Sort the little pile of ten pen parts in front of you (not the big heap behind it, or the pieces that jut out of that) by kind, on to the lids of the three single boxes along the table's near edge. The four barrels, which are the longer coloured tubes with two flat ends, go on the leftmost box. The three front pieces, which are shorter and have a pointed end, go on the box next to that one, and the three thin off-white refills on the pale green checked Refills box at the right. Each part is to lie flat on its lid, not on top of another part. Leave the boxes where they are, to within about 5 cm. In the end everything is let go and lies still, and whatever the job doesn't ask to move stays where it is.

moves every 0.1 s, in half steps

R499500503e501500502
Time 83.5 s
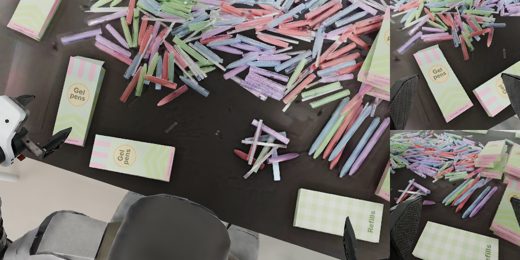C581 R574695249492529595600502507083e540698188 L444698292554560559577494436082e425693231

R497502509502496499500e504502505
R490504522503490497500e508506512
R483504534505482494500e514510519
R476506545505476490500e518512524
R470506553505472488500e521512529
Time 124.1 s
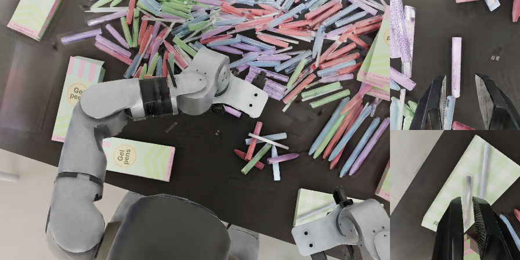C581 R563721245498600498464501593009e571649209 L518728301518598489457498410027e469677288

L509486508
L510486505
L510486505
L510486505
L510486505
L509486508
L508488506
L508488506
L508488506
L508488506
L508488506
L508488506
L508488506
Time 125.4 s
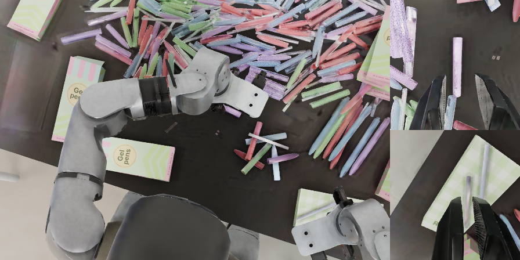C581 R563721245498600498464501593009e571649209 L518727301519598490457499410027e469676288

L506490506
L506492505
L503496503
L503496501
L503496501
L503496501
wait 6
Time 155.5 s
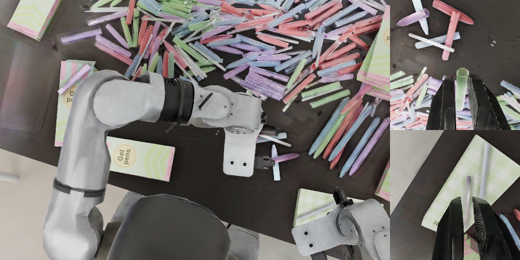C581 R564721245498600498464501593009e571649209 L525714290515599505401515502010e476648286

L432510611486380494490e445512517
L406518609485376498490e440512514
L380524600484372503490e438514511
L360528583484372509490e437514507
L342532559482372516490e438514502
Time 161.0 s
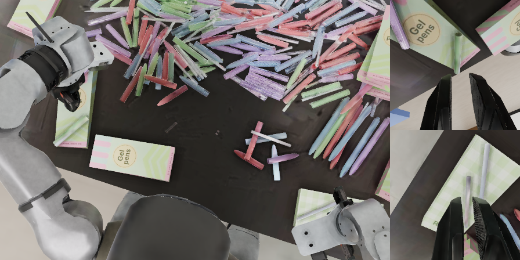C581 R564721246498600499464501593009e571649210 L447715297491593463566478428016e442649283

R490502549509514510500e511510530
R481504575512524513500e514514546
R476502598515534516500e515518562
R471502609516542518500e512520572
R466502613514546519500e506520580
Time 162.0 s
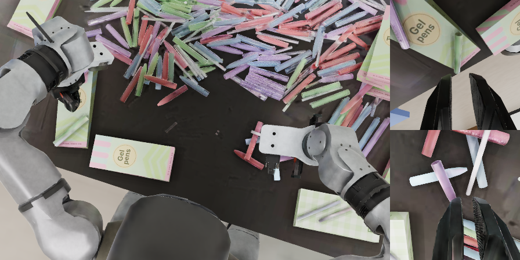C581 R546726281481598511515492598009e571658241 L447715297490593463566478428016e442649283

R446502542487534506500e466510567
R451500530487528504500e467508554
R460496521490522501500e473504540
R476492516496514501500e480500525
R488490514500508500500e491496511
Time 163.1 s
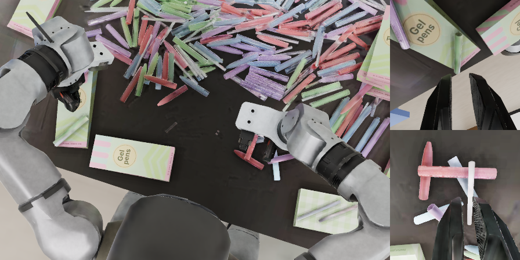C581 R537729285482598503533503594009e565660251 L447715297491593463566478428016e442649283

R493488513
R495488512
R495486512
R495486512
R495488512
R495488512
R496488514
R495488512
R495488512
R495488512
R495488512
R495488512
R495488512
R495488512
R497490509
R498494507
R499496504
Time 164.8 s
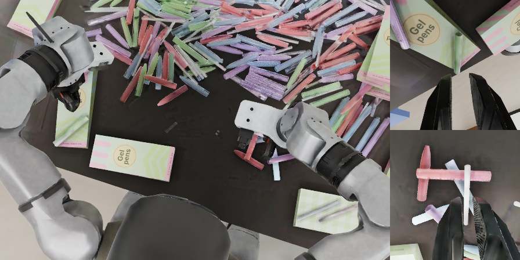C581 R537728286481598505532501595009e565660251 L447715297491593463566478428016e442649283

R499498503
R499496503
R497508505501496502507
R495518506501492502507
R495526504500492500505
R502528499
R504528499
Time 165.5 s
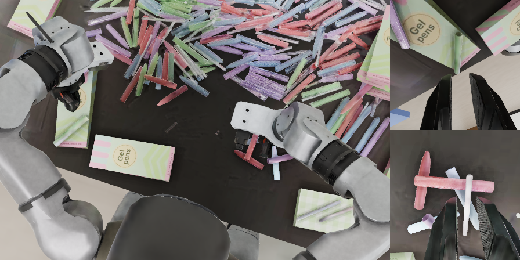C581 R535731286480598504528502596016e564662252 L447715297491593463566478428016e442649283

R506526500
R504520501500500500484
R504512501499500498484
R504508499499500498494
R503508497
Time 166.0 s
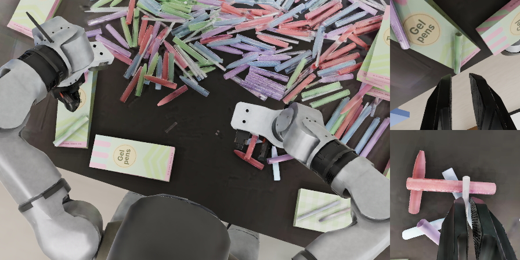C581 R535733287480598505529502596004e563664253 L447715297491593463566478428016e442649283

R503506497
R503506497
R503492497
R503478497
R503460497
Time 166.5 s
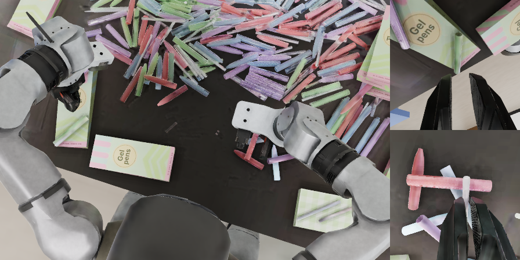C581 R536732287481598505529500596004e564663252 L447715297491593463566478428016e442649283

R501452497
R499466496
R499484496
R499496496
hold
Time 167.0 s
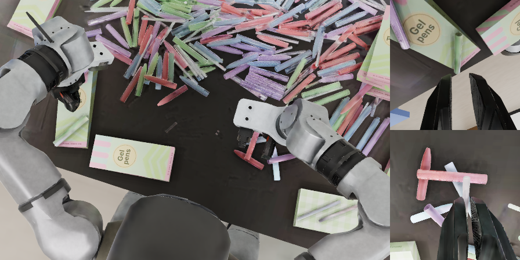C581 R536726286481598505528501596004e565659251 L447715297491593463566478428016e442649283

hold
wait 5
R519490480499490496497
R540480459500480492497
R540484459500478492497
R541496450497474490497
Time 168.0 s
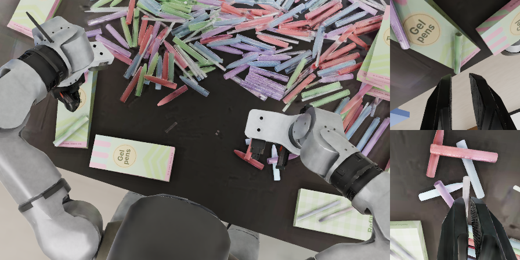C581 R542722281483598503521500598004e568655245 L447715297491593463566478428016e442649283

R546504444496472489497
R560504436498470486497
R536506453497476490497
R536506453497476490497
R542508447497472490497
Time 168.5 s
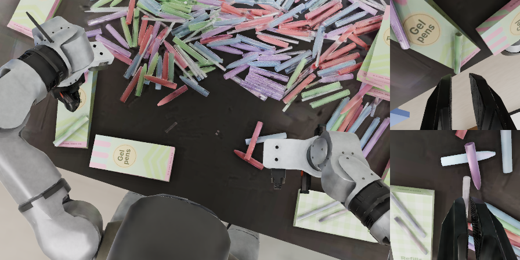C581 R551721271489599501505500600005e572652235 L447715297491593463566478428016e442649283

R560506436498470488497
R536508453497476490497
R535510451497476490497
R542510445496472489497
R558508432498470488497
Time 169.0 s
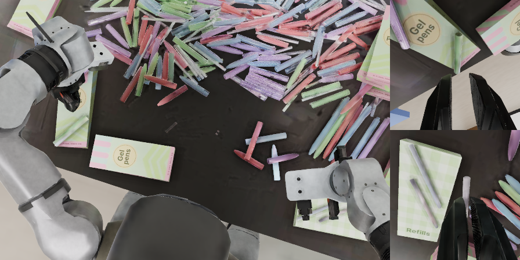C581 R562721261497600502489498599005e573650223 L447715297491593463566478428016e442649283

R536510447493476492497
R535514445494476494497
R542516441495474491497
R557518428496472489497
R544538438497472490497
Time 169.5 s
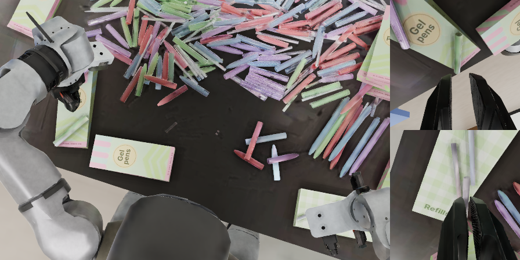C581 R572722251504600503471498596005e572650212 L447715297491593463566478428016e442649283

R533558450496476493497
R517556466494486495497
R508542479493494498497
R504532484
R503530482
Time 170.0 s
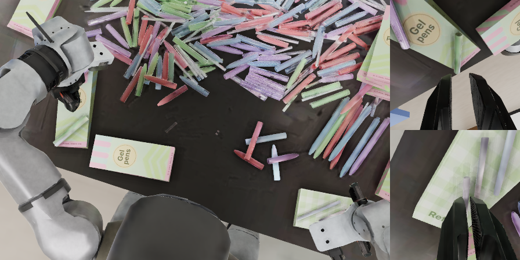C581 R574729248505600504463498593005e573651213 L447715297491593463566478428016e442649283

R502522480494502500514
R502514480494500500506
R501508483
R500506481
R500494481
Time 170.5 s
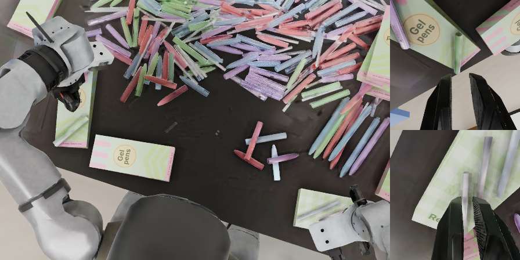C581 R575730248506600504463499593010e573651213 L447715297491593463566478428016e442649283

R501482483
R498460486496500501540
R494446487496500501540
R492464488495500504540
R490488488493498504540
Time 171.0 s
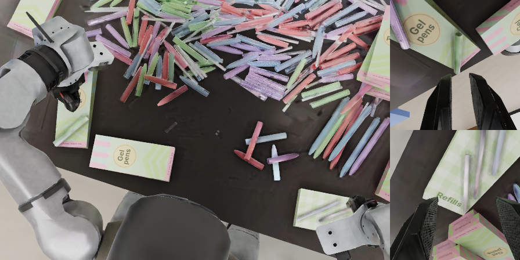C581 R576721247507600504464499593061e571649207 L447715297491593463566478428016e442649283

R492504488493498504529
R495506491494500502514
R497506490
R497506490
R498506492
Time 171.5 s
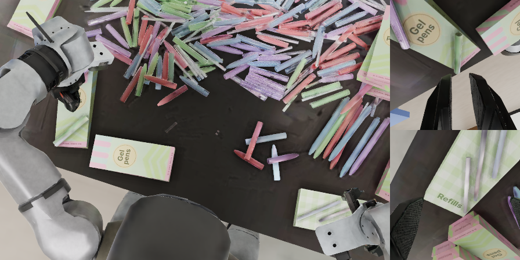C581 R575721247507600503463500593082e571649208 L447715297491593463566478428016e442649283

R497508490
R497508490
R495508491
R497506490
R497508490
R497508490
R497508490
R497506490
R495508491
R497508490
R497506490
R497506490
R497506490
R497508490
R497508490
R497508490
R496508489
R496508489
R497506490
R497506490
R497506490 L502500506502504499500e503500501
R497506490 L513502521506520500500e513500507
R497506490 L528504542513542502500e528498515
R497506490 L550506562520566502500e544498520
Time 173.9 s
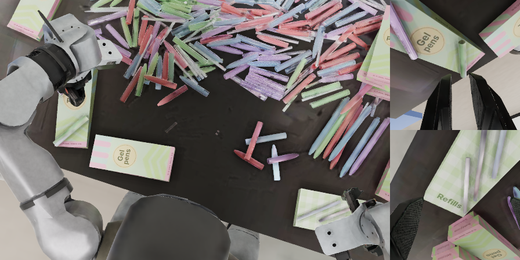C581 R575721247507600503463500593082e571649208 L450715301485594469554482418016e445649284

R497506490 L575508575525588501500e555498521
R497506490 L606506580527606498500e565498522
R497506490 L639506572526622496500e577500518
R497506490 L667506553523632493500e584502514
R497506490 L686508526519640492500e586502507
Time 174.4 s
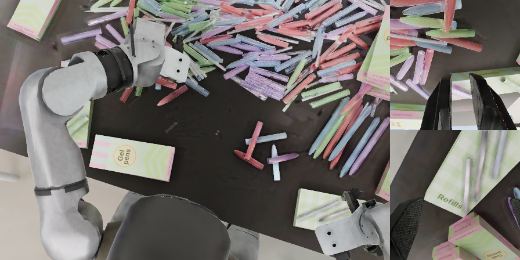C581 R575721247507600503463500593082e571649208 L477719314475597503473496404016e461650288

R498506492 L698510491514644491500e590504500
R498504494 L699512453508646493500e589506491
R499502496 L685516420505642494500e585508484
L662518394499636496500e579510478
L631518380496624499500e570510474
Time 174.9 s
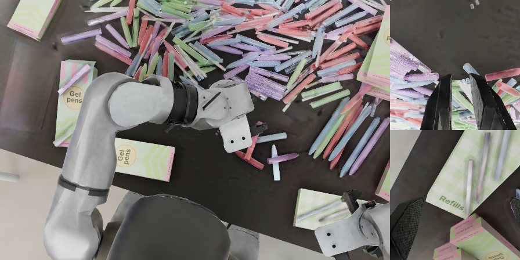C581 R575721246507600502463501593082e571649208 L514723302493597522405500468016e479652287

L599518380494608500500e559508473
L571514392496590499500e547508475
L546510412496570501500e533506479
L527504444498546501500e521502487
L515500472497522499500e510500493
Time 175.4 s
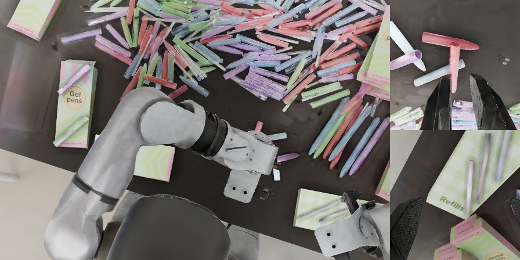C581 R575722246507600502463501593082e571649208 L528727280505598519405499532016e490654282

L508496491499508498500
L505496496
L504496499
L504496501
L504496501
L504496501
L502496499
L502496499
L502496499
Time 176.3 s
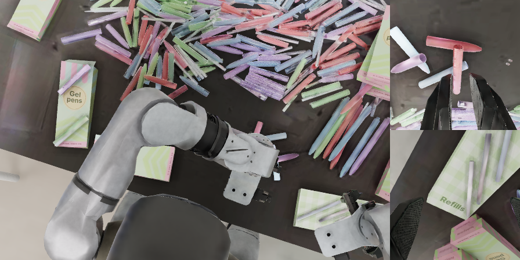C581 R575722246506600501463501593082e571649208 L529727279506598518406499535016e490654281

L503496501
L503496501
hold
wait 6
L501512497500500500506
L501524497500502500506
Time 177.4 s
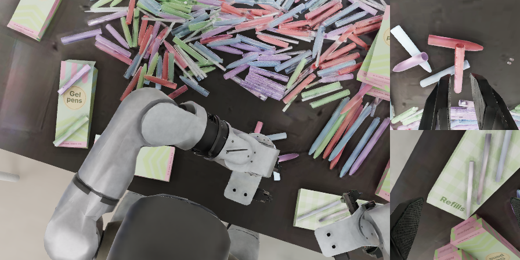C581 R575722246506600501463501593082e571649208 L529728279507598518406500535019e490654281

L500524500
L497526503
L497526503
L496530501
L497528503
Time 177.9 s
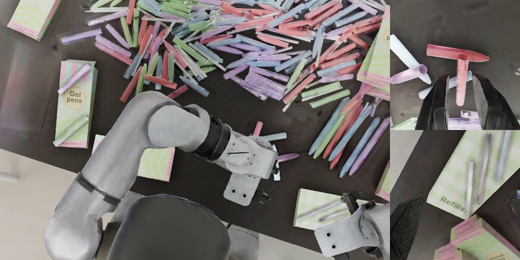C581 R575722246506600501463501593082e571649208 L529733279507598518407500535021e491658281

L497522503
L497514503501500502478
L497508503501500502478
L496508501501502502490
L495508497501502502490
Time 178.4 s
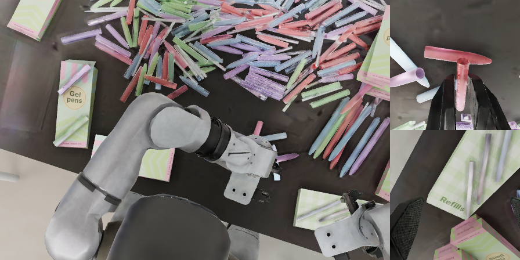C581 R575722246506600501463501593082e571649208 L530734279507598518406500535010e492659281

L495506497501502502490
L495506497
L495492497
L495478497
L497462497
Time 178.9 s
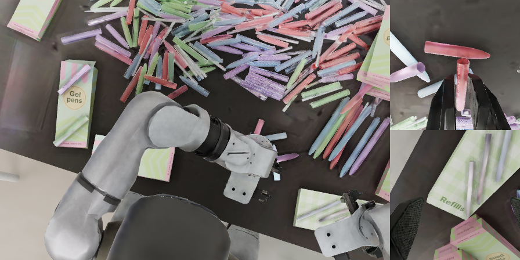C581 R575722246506600501463501593082e571649208 L530733280508598519407500536010e491658281

L498456494
L496470493
L496488493
L496500495
L499502496
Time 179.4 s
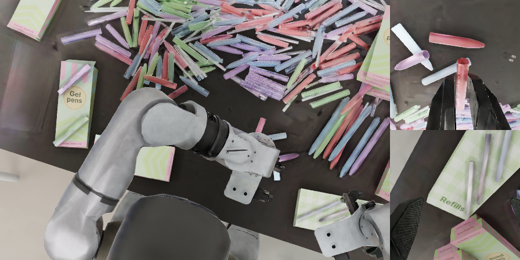C581 R575722246506600501463501593082e571649208 L530727280507598519407500536010e490654281

hold
hold
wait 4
L499500504497494499490e497500503
L500496519496478493490e488502508
L497492545493454485490e474502518
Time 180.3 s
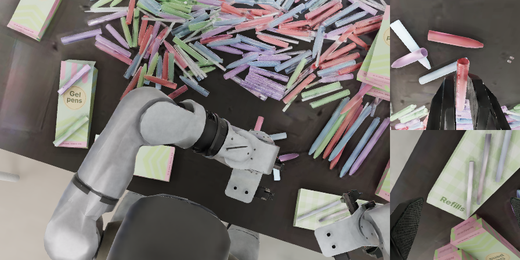C581 R575722246506600501463501593082e571649208 L529726281507598518404502529010e488654282

L491486572492428480490e460504525
L478484597490406476490e448504529
L456484616490388474490e438506530
L425488630490374476490e427506529
L388494633490364480490e420508525
